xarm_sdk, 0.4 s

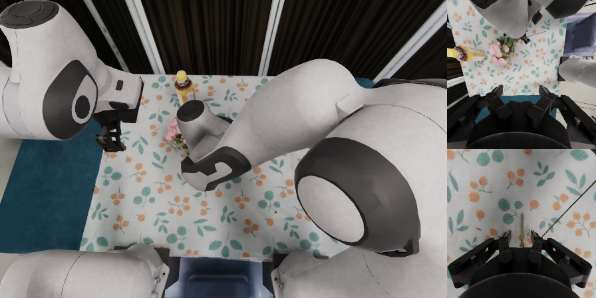R 325 41 33, -13 -12 -98, -66 75 -1, 47. L 329 244 308, -2 0 -100, -100 1 2, 85. Camera 76 -10 860, 36 2 -93, 4 -100 0
right.set_servo_cartesian([325.1, 40.9, 33.5, -179.5, -10.2, -139.0])
right.set_gripper_position(475)
left.set_servo_cartesian([329.1, 244.4, 308.2, 178.9, 0.2, -90.8])
left.set_gripper_position(849)

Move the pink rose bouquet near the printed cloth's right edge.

right.set_servo_cartesian([325.9, 43.4, 28.5, -180.1, -10.2, -138.9])
right.set_gripper_position(474)
